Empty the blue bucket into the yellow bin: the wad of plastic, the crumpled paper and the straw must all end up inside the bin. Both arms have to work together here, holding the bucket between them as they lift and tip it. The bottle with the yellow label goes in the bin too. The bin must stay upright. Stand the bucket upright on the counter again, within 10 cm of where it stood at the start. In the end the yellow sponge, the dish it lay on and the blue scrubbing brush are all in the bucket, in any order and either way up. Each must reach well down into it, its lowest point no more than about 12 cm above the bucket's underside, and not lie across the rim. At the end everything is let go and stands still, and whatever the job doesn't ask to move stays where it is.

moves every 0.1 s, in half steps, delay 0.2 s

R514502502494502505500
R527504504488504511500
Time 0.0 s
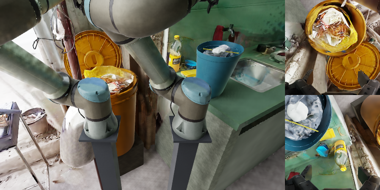C533 R571533487504586550400502504087 L440536488502587549400501502087

R558506504476508523500 L514496506495500498500
R580510502470510533500 L526494511490498498500
R593510497470512538500 L575486524478494496500
R587512494475510535500 L613482532470490493500
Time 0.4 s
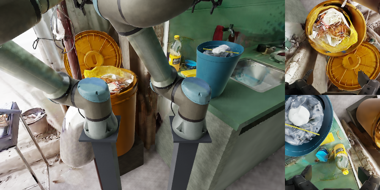C533 R577534487497591541401493508087 L441535488502588547400502502087

R577510488480510531500 L643478534468486494500
R571510486481510528500 L643482525470486495500
R568508483484510526500 L645486520477486498500
R565508482486508525500 L645488520479486498500
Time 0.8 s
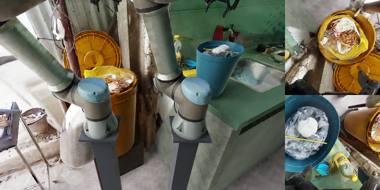C533 R593536486479594528405474517087 L460532493503595531400505495087

R564508481488508524500 L647494519482486500500
R563510479488508524500 L648494521482486500500
R563510474488510524500 L646498522485486501500
R562510473489510523500 L647498524487484502500
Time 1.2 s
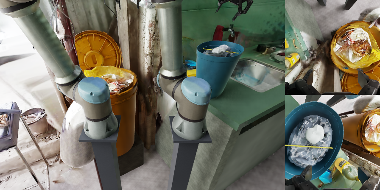C533 R604537483465591521411461525087 L487530497502598519401504485087

R562512473489510523500 L644506527490486503500
R561512471489510523500 L646506531493486504500
R562514468490512525500 L642512540496486505500
R562514464490512525500 L641514542498486505500
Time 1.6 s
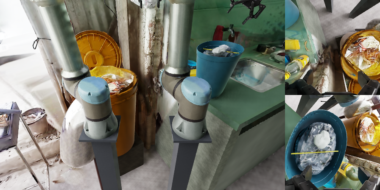C533 R615539478453587517420450533087 L513530501499599511403502476087

R564516458491514522500 L634522555501488506500
R565518456491514522500 L632528560503488505500
R562522450491516522500 L620538576507490505500
R560522447491518522500 L611546585512490505500
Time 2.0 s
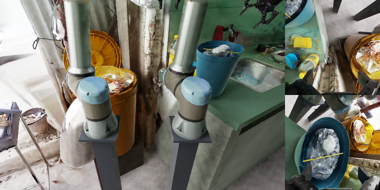C533 R627542471442580516431441543087 L538533510495599510405499468087

R552526440489522519500 L588560601516492505500
R547530438489524514500 L573572607519494506500
R529526451493520508500 L540588610519496506500
R516518469496514505500 L522596608518496504500
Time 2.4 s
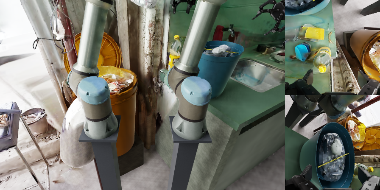C533 R637546461434572519445436554087 L557542526491598517407498462087

R505506488498506501500 L498606584513496503500
R502502495 L491608561507496501500
L489586531
L492560520
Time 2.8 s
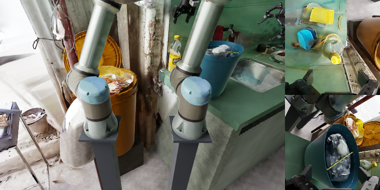C533 R640549456433571523452436560087 L561559543488596527408500460087

L496528509
L496514506
hold
hold
